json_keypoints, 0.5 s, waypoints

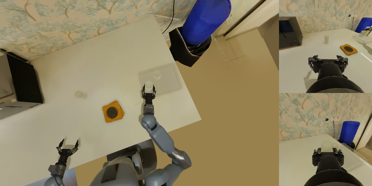R 549 -331 177, 88 -26 -41, -28 -96 0, 62. L 294 326 157, 77 -23 -59, -28 -96 2, 103. Camera 371 -217 1273, 12 -3 -99, -24 -97 0
{"right": {"points": [443.6, -300.5, 226.0, 560.1, -291.8, 176.7, 537.1, -370.6, 176.9]}, "left": {"points": [201.9, 354.1, 228.2, 277.3, 267.0, 158.2, 311.5, 385.3, 156.1]}}

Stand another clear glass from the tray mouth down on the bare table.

{"right": {"points": [491.6, -136.5, 210.3, 602.0, -120.9, 161.5, 600.2, -161.6, 161.4]}}
